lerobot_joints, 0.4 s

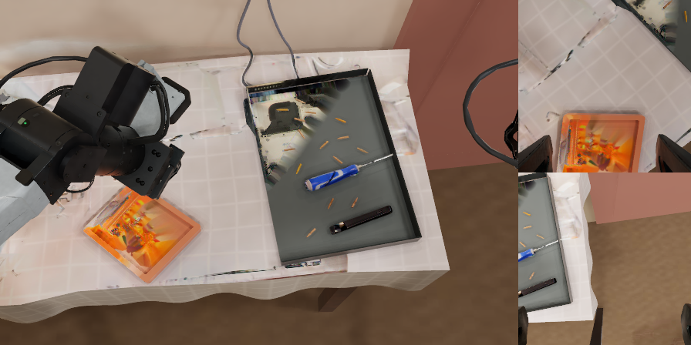R joints -13 77 97 -83 -7 -11, 276 -357 298, 47 1 -88, -1 -100 -1, 98. L joints -33 86 81 -60 0 1, 299 122 199, 36 -23 -90, -55 -83 -1, 67. Camera 4 -4 859, 38 -2 -93, -1 -100 2
{"right_j1.pos": -13.4, "right_j2.pos": 77.0, "right_j3.pos": 97.1, "right_j4.pos": -83.0, "right_j5.pos": -6.7, "right_j6.pos": -11.1, "right_grip.pos": 100, "left_j1.pos": -32.6, "left_j2.pos": 85.7, "left_j3.pos": 81.1, "left_j4.pos": -59.9, "left_j5.pos": -0.2, "left_j6.pos": 1.5, "left_grip.pos": 68}

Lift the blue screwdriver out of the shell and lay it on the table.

{"right_j1.pos": -13.4, "right_j2.pos": 77.0, "right_j3.pos": 97.1, "right_j4.pos": -83.0, "right_j5.pos": -6.7, "right_j6.pos": -11.1, "right_grip.pos": 100, "left_j1.pos": -38.5, "left_j2.pos": 93.8, "left_j3.pos": 83.8, "left_j4.pos": -54.8, "left_j5.pos": 0.3, "left_j6.pos": 2.7, "left_grip.pos": 62}
